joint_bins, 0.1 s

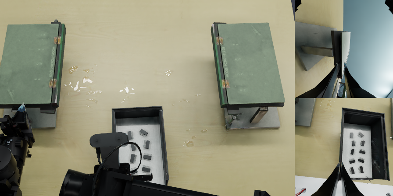R joints 76 109 94 -65 31 69, 188 54 134, 51 2 -86, 5 -100 1, 3. L joints -5 59 13 33 -5 -92, 336 287 134, 97 1 -23, 23 0 97, 18. Camera 2 -23 958, 41 0 -91, -2 -100 -1

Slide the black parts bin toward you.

128 128 124 133 128 127 0 128 128 128 128 128 128 50
